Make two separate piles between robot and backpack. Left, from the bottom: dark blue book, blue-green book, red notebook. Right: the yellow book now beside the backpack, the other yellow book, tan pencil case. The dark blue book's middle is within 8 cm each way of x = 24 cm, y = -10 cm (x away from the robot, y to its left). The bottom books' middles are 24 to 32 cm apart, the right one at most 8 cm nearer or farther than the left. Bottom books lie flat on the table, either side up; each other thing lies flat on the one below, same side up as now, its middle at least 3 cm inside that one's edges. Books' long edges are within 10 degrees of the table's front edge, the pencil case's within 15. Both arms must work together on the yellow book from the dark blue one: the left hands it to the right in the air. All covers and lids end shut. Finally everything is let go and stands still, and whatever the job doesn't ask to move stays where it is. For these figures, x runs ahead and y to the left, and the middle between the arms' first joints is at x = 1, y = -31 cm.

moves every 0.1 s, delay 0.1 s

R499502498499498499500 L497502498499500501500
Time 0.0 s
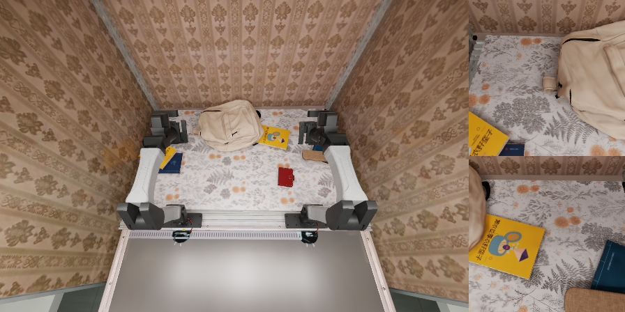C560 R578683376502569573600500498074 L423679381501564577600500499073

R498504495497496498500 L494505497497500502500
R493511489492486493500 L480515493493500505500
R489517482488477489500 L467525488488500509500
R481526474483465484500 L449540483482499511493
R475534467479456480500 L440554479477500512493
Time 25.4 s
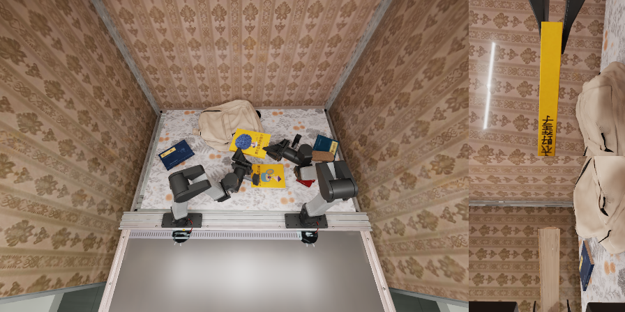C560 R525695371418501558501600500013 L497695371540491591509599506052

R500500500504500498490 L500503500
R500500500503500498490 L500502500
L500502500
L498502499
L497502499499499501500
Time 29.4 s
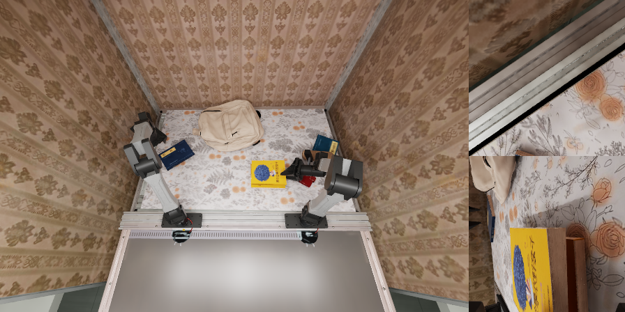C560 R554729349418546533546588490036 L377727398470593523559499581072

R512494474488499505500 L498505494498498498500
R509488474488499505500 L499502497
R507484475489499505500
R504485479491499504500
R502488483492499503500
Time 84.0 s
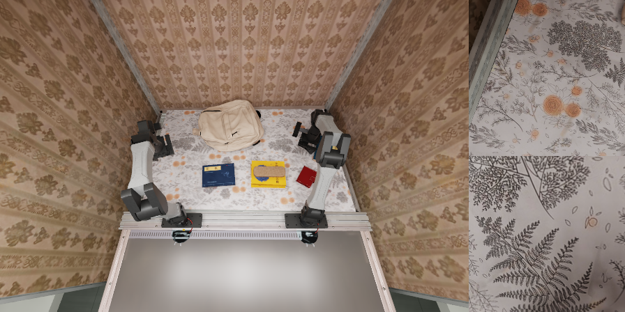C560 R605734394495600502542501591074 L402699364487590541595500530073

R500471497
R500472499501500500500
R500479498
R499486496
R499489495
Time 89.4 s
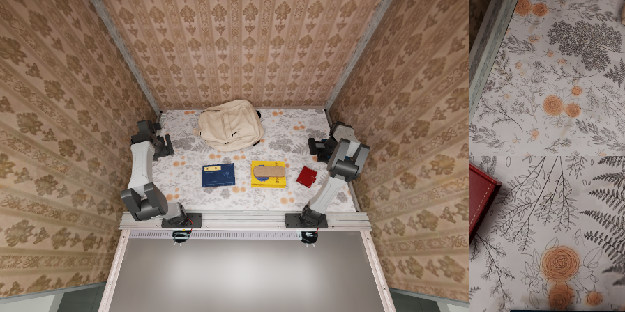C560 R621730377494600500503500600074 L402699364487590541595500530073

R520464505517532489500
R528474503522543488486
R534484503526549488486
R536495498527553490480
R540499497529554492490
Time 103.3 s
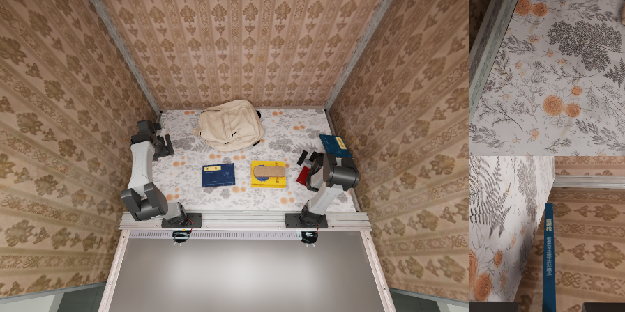C560 R622719375551523583511403520011 L402699364487590541595500530073

R499467497514502493490
R500467498514502494490
R501469500514502495490
R501471501513501496490
R500475502512500497490
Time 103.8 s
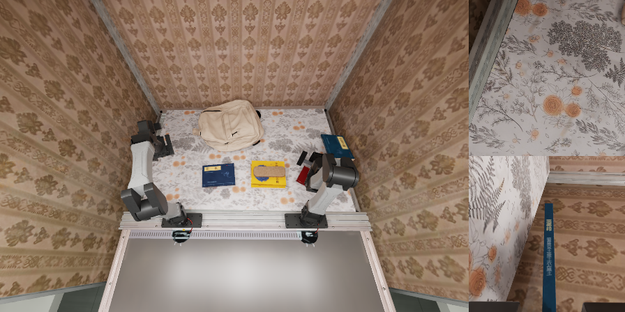C560 R622717374553519583508402517011 L402699364487590541595500530073

R500479503510500498490
R500483502508500498490
R500488502505500499490
R500491502504499499490
R500493502503499500490
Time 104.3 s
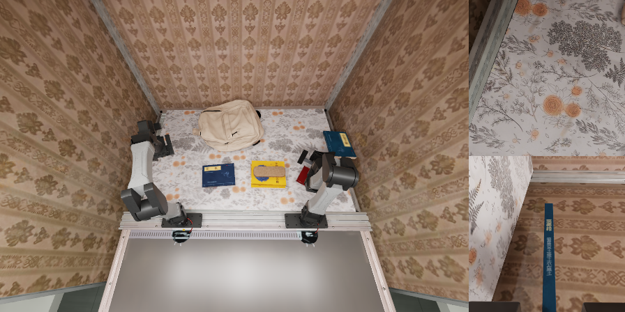C560 R622713374554512583506401510011 L402699364487590541595500530073

R500494502
R500495502
R500494501
R500494501
R500495501
R500497501
hold
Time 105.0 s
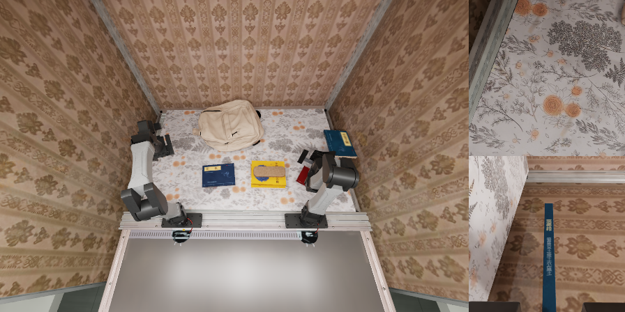C560 R622711374554510583506401509011 L402699364487590541595500530073

hold
hold
hold
hold
hold
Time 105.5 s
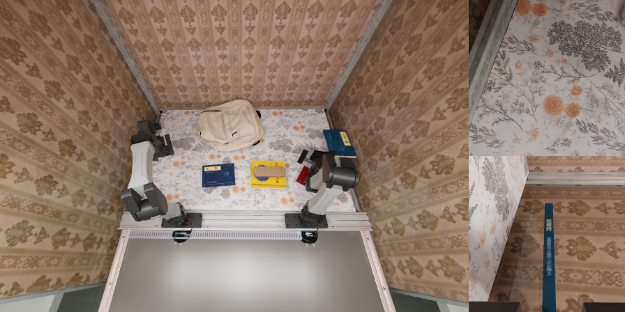C560 R622711374553510584506401509011 L402699364487590541595500530073

R500501499499501500490
R499503498498501500490
R495502495495501501490
R491501492493500501490
R477495487491496501490
R467498483487492501490
R455504478483487500490
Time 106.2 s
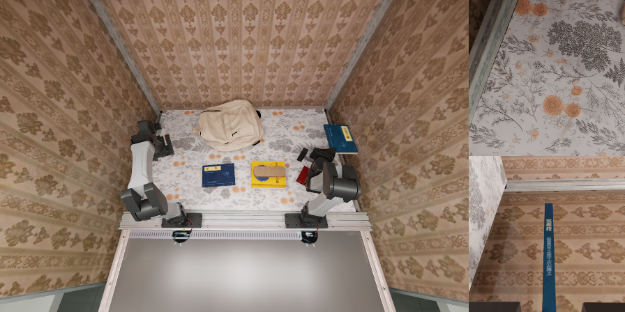C560 R617700374550501587503400500011 L402699364487590541595500530073

R448509476480484499490
R442520475476482497490
R440529476472481494490
R440540477470481491490
R441546479469482487490
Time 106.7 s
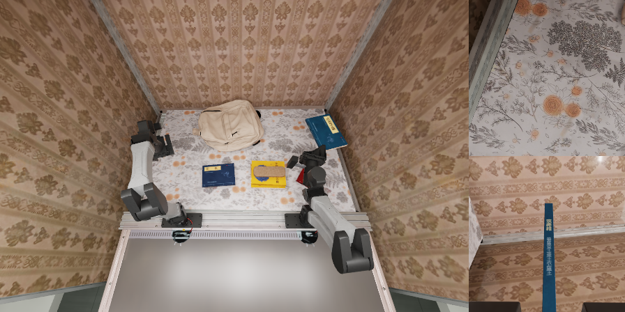C560 R592681365522491597504401489011 L402699364487590541595500530073

R439542482472481486490
R438532483478481485490
R437520483484480486490
R436509483490479488490
R434505483493478489490
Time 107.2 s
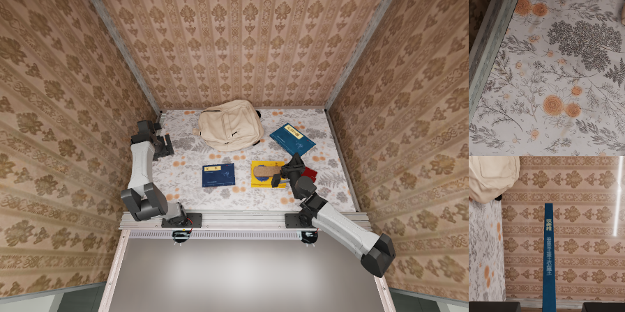C560 R560686358482503598500400503011 L402699364487590541595500530073

R432506483495477490490
R428509484496476490490
R426507483498475491490
R424503483500473494490
R421501481501471495490
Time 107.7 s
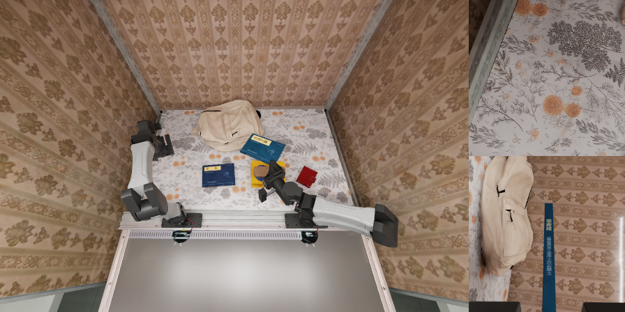C560 R531689351449511585490401507011 L402699364487590541595500530073

R420503480502470497490
R418506479503469497490
R421514480503470497490
R425519481503472497490
R436525485503478497490
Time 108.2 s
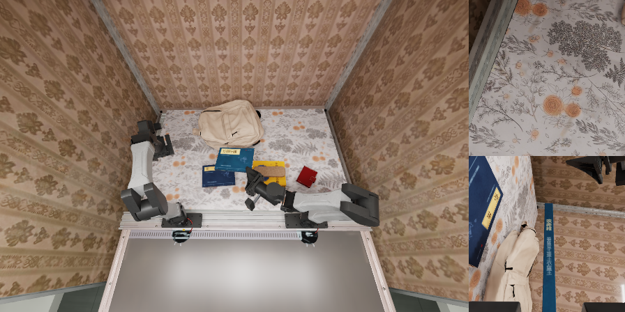C560 R502696345422515561483401503011 L402699364487590541595500530073

R446529489503483497490
R462529492502490497490
R473529495502494496490
R484521496502497496490
R489517498501498495490
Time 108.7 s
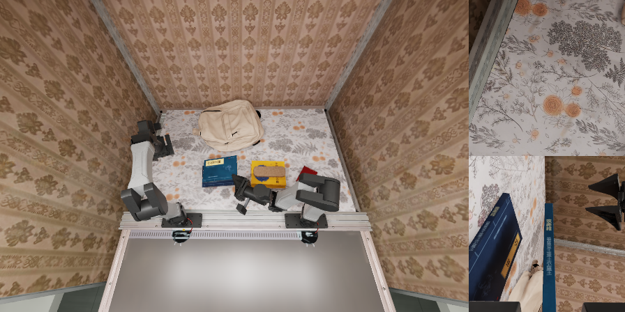C560 R487709343414519548479402501011 L402699364487590541595500530073

R492511499501499495490
R493510499501499495490
R494512499501499494490
R495514498500499493490
R495516498500499493490
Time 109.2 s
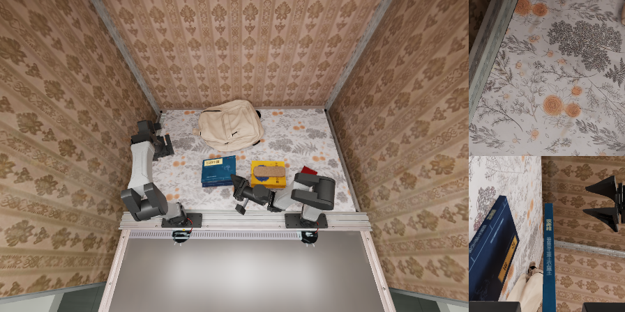C560 R486708343414517548481402500011 L402699364487590541595500530073

R495516498500499493490
R496515498500499493490
R498512499500500494490
R500509500500500495490
R501508500499500496490
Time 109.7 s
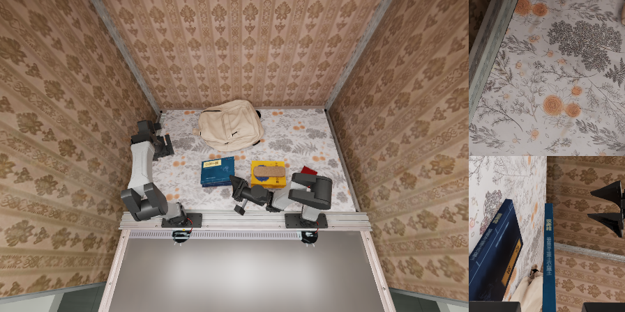C560 R484710342414519547478402499011 L402699364487590541595500530073

R502508500499500497490
R502506501
R501503501
R501502501
hold
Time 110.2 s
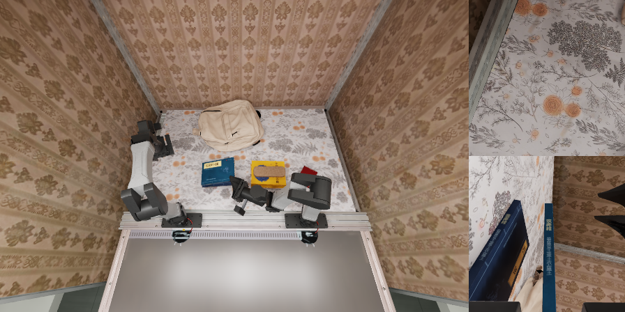C560 R484712342414522546475403499011 L402699364487590541595500530073

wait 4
R500498499500500502490
R500497500501501503490
R501501500501501504490
R502504500501501505490
R503508500501501505490
R504509499501501504490
